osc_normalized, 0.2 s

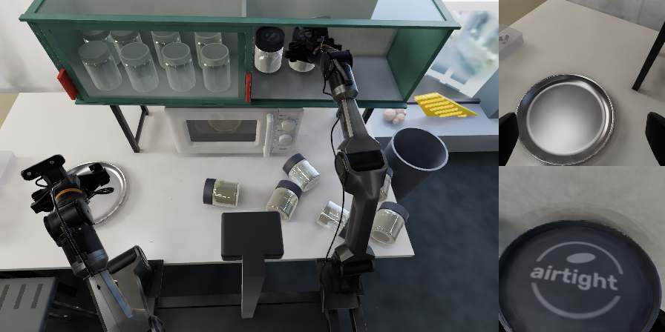R 593 -197 363, 89 16 -43, 18 -98 1, 84. L 165 406 290, 71 45 -55, 55 -84 2, 98. Camera -197 -5 918, 54 -3 -84, -1 -100 2

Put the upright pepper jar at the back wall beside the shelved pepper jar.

[0.000, 0.004, 0.003, 0.001, 0.010, 0.006, -0.98, 0.000, 0.000, 0.000, 0.000, 0.000, 0.000, -1.00]
